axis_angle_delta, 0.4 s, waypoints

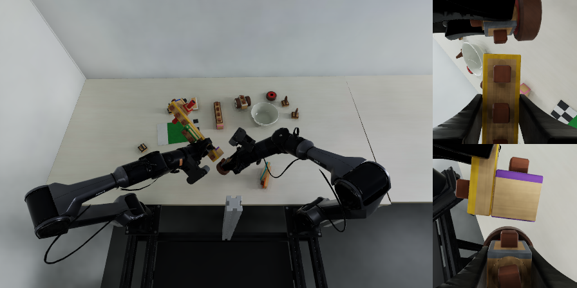R 169 -17 166, -6 73 -68, 81 -36 -46, 31. L 199 58 217, 53 -58 -62, -18 64 -75, 31. Camera -170 16 934, 48 1 -88, 2 -100 0

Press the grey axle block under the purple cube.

right position: 0.3 0.2 0.4; rotation: 0.23 -0.74 0.63 0.7; gripper: 0.0
left position: 0.0 -0.5 0.6; rotation: 0.04 -0.82 -0.57 3.5; gripper: 0.0
